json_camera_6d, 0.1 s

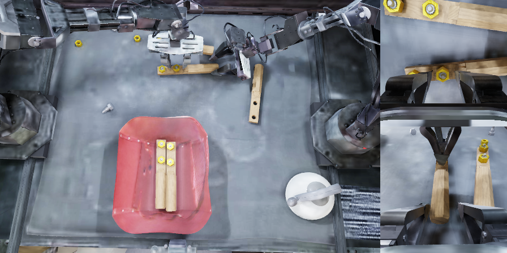R 73 -191 910, -85 23 48, -7 -94 32, 40. L -40 -187 892, 0 29 96, 100 4 -1, 31. Camera 831, 0 -30 -95
{"right": {"position": [0.073, -0.191, 0.910], "rotation": [-0.524, -0.235, -0.818, -0.075, -0.945, 0.319], "gripper": 0.040}, "left": {"position": [-0.040, -0.187, 0.892], "rotation": [0.038, -0.956, 0.291, 0.999, 0.038, -0.007], "gripper": 0.031}}

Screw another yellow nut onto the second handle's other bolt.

{"right": {"position": [0.073, -0.191, 0.910], "rotation": [-0.522, -0.235, -0.820, -0.076, -0.945, 0.319], "gripper": 0.039}, "left": {"position": [-0.041, -0.185, 0.892], "rotation": [0.038, -0.956, 0.290, 0.999, 0.038, -0.008], "gripper": 0.032}}
